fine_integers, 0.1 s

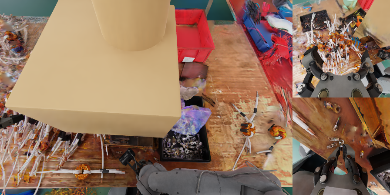R 180 37 20, 16 19 -97, 74 -67 -1, 8. L 351 447 393, 75 -31 -59, -37 -93 2, 121. Camera 197 24 802, 42 -1 -91, 0 -100 1
17975,3711,2035,-27562,-12134,-3480,807,35092,44692,39259,25962,-4791,13156,12060

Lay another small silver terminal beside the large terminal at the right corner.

18153,3769,4219,-27557,-12168,-3592,0,35092,44692,39259,25962,-4791,13156,12060
